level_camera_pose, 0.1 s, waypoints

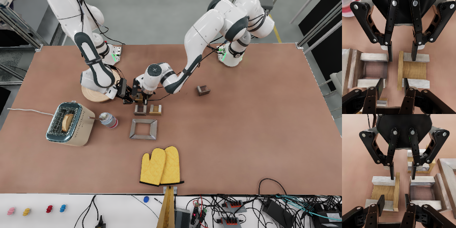R -262 873 445, 67 75 0, 2 -1 -100, 44. L -203 868 428, -34 94 0, 1 1 100, 44. Camera 931, -1 94 35, 100 1 0
R435718361567575500502499400044 L449717357466594500501501600044

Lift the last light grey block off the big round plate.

R431711360565576498499499400044 L450710360467594501502500600044
